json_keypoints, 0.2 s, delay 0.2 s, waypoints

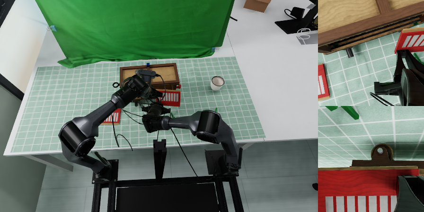R 304 21 95, 76 -20 -61, 18 98 -11, 14. L 289 66 224, 39 -15 -91, -27 -96 4, 0. Camera -170 45 951, 48 -3 -88, -5 -100 1
{"right": {"points": [212.7, 45.1, 168.7, 301.2, 4.1, 96.8, 307.2, 37.3, 93.3]}, "left": {"points": [242.0, 83.5, 333.0, 285.9, 56.1, 224.2, 291.2, 75.4, 223.4]}}

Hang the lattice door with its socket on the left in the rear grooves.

{"right": {"points": [215.9, 102.0, 156.5, 311.8, 86.5, 85.4, 312.4, 106.4, 84.6]}, "left": {"points": [242.0, 83.4, 332.9, 285.8, 55.6, 224.2, 291.1, 74.8, 223.3]}}
